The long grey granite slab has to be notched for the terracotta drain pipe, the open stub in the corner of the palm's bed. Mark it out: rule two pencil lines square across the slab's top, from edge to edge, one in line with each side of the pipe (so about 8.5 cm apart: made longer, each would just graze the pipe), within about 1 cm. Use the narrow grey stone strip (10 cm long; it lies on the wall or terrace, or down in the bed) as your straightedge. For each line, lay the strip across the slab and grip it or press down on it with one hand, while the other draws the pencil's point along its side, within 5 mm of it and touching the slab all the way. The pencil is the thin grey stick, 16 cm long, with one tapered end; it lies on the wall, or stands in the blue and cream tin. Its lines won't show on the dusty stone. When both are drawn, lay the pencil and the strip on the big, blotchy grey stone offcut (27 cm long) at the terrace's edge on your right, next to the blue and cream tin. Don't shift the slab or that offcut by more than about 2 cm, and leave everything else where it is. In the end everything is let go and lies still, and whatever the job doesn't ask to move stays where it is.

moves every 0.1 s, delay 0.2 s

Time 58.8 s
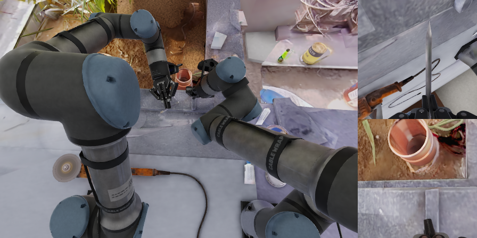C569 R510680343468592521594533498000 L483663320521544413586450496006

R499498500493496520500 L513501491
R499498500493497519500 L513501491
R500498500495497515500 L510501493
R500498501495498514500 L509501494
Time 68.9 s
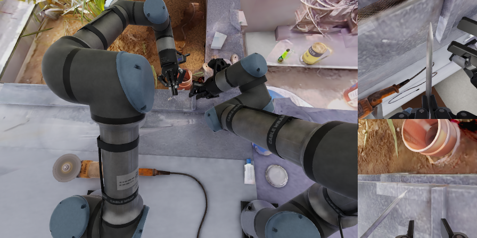C569 R509678343445583511583556498036 L490663336518540410587450496006

R502502500509504478500 L486492498497502500494
R502502500508503481500 L488493499
R502502501508503481500 L488493499
R502502501508503481500 L488493499498501500494
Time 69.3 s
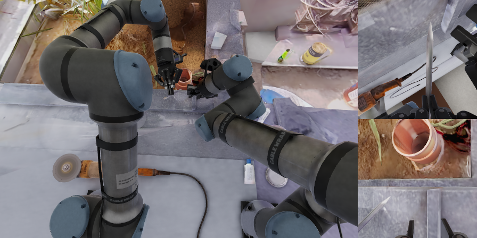C569 R510679343467592521594534499036 L485661336517537409587450496006

R502502501507503482500 L488493499
R502501501506503485500 L490494499498501500494
R501500501506503486500 L491494499
R501500501505503487500 L492495499498501500494
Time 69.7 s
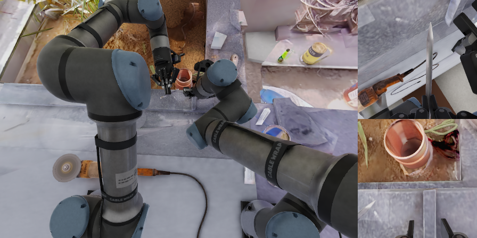C569 R510680343482595527598519498036 L482660335516536408586450496006

R501501500505502488500 L492495499
R501501500505502488500 L492495499498501500494
R500501500504502489500 L493495499
R500502501503501492500 L495496499
